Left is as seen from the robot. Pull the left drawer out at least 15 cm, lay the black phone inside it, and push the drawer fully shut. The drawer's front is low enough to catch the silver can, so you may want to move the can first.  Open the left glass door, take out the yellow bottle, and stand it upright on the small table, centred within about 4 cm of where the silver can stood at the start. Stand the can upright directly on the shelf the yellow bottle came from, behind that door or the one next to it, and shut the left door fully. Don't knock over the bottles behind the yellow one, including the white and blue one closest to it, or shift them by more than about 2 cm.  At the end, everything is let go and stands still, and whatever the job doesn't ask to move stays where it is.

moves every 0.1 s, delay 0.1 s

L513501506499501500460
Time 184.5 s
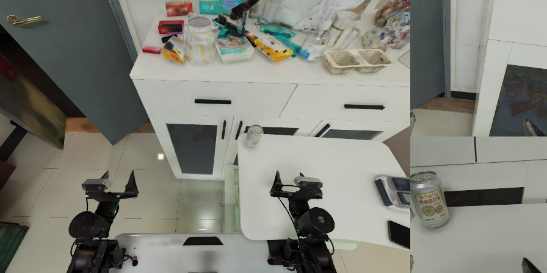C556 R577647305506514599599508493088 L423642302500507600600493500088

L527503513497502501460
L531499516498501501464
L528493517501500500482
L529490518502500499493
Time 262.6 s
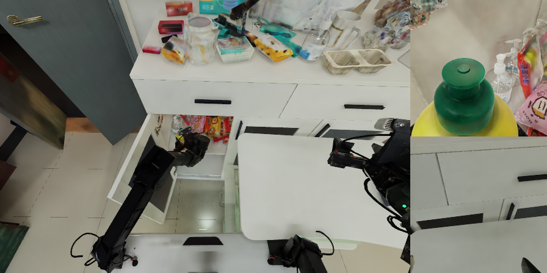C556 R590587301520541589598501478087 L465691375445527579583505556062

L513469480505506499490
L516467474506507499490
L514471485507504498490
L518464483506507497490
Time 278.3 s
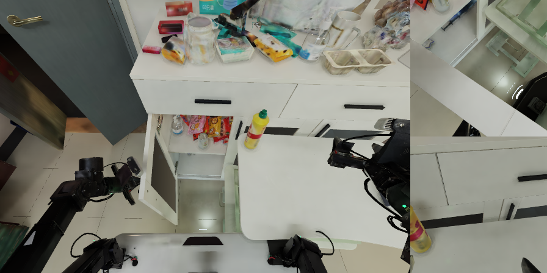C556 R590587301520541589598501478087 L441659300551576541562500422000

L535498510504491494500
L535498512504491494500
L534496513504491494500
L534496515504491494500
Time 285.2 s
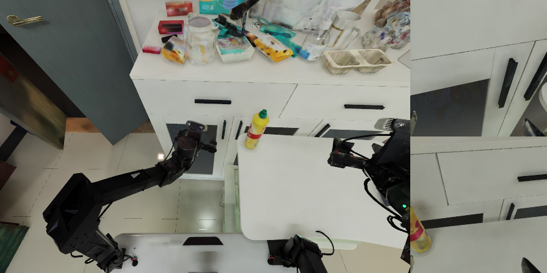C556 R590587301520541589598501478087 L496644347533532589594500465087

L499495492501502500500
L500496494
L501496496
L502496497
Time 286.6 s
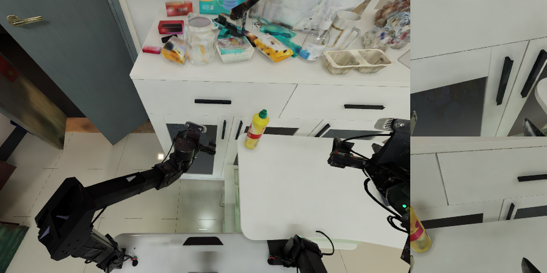C556 R590587301520541589598501478087 L496643345535532588593501463087

hold
hold
hold
hold
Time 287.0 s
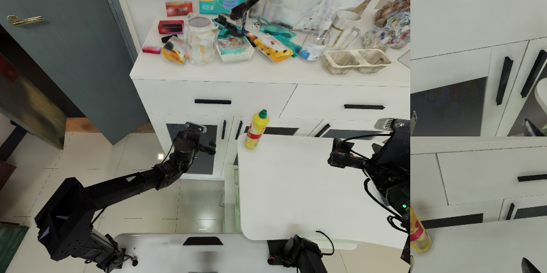C556 R590587301520541589598501478087 L496643345535532588593501463087

hold
hold
hold
hold
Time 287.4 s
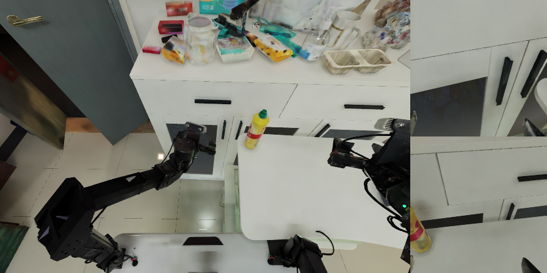C556 R590587301520541589598501478087 L496643345535532588593501463087

hold
hold
hold
hold
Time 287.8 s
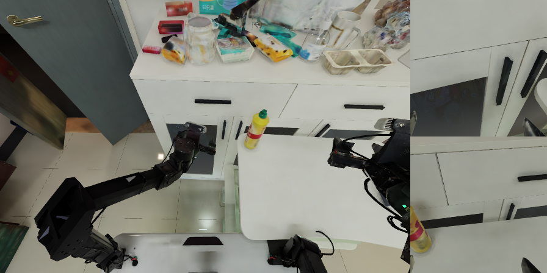C556 R590587301520541589598501478087 L496643345535532588593501463087

done
